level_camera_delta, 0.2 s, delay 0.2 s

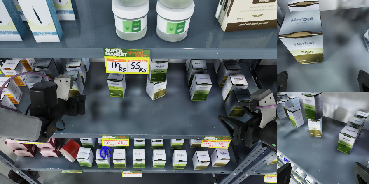R 262 482 324, -53 32 79, 83 1 56, 78. L -239 591 466, 10 51 85, 99 1 -12, 85. Camera 672, 0 77 63, 100 0 0

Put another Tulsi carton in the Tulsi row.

R500500500500500500501 L591488515498497500501
